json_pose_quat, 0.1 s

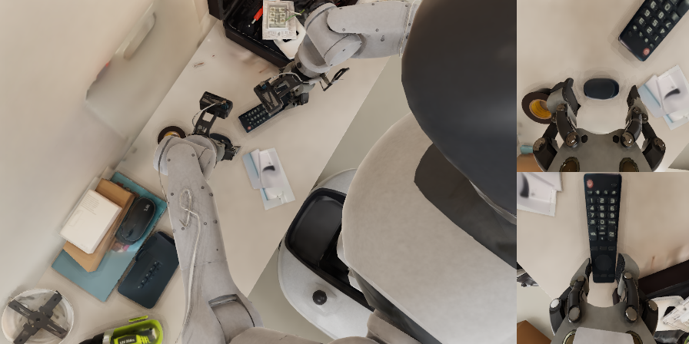R 327 -166 32, 18 37 -91, 90 -44 0, 44. L 406 7 18, 6 -41 -91, -98 -17 1, 88. Camera 202 155 954, 9 -14 -99, -85 -52 0
{"right": {"position": [0.327, -0.166, 0.032], "rotation": [0.110, -0.831, -0.516, -0.178], "gripper": 0.044}, "left": {"position": [0.406, 0.007, 0.018], "rotation": [0.142, 0.749, -0.627, 0.159], "gripper": 0.088}}

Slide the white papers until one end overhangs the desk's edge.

{"right": {"position": [0.295, -0.164, 0.035], "rotation": [0.111, -0.817, -0.538, -0.173], "gripper": 0.000}, "left": {"position": [0.403, 0.006, 0.049], "rotation": [0.156, 0.736, -0.635, 0.178], "gripper": 0.086}}
